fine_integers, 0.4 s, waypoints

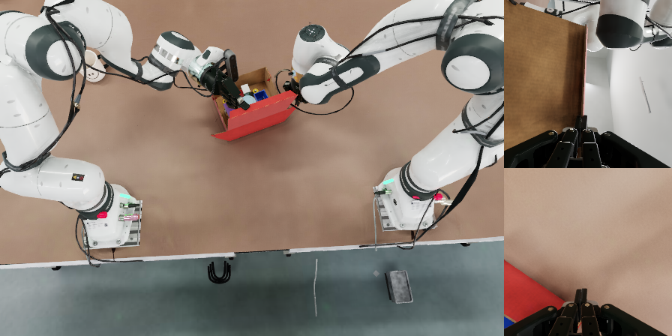R 335 -175 76, -4 -1 -100, -54 -84 3, 3. L 218 22 278, -76 -64 12, 13 4 99, 4. Camera -255 16 1139, 31 0 -95, -6 -100 -1
33461,-17506,7639,29944,-8725,-616,342,21787,2226,27803,13688,-5918,-7533,355

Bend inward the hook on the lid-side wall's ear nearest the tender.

33767,-17223,7564,30671,-5694,-657,0,21965,2160,27372,13723,-5937,-7371,1
